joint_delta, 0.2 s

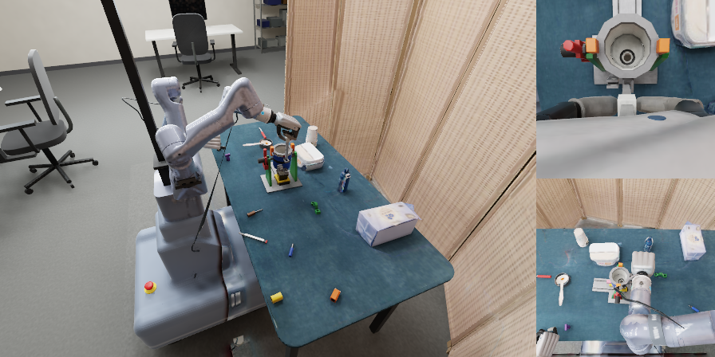R joints 101 -70 41 -105 51 95 -72, 440 -47 289, 1 28 -96, 100 -5 -1, 15, tips -6 111 104, -24 129 132, -28 82 82, -48 88 81, -64 89 70. L joints 0 -94 28 -80 89 105 87, 180 378 42, 37 62 -70, 87 -49 2, 35, tips -17 104 110, -2 134 135, 8 89 66, 27 85 67, 45 85 61. Camera 66 -923 873, 24 73 -65, 95 -32 -1

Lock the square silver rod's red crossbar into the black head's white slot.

R500500500500500500500485t500500500i500500500 L504500499506491495492508t500500500i500499500r500500500
